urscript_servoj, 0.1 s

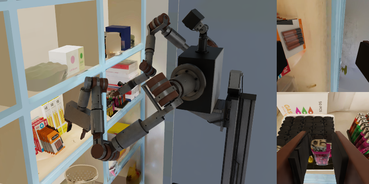R joints -137 -107 152 -102 77 75 131, 486 -74 145, 82 3 -58, 3 -100 0, 22. L joints 43 66 -70 -114 -39 130 45, 459 439 120, 31 -2 -95, -95 3 -31, 72. Camera -332 1594 830, 35 -87 -34, -93 -37 0
servoj([-2.3998, -1.8649, 2.6490, -1.7862, 1.3384, 1.3140, 2.2947]) # right
rq_move(177) # right
servoj([0.7497, 1.1495, -1.2296, -1.9971, -0.6877, 2.2696, 0.7857]) # left
rq_move(1) # left

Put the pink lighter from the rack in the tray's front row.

servoj([-2.4526, -1.9069, 2.6262, -1.7226, 1.3310, 1.3153, 2.2980]) # right
rq_move(202) # right
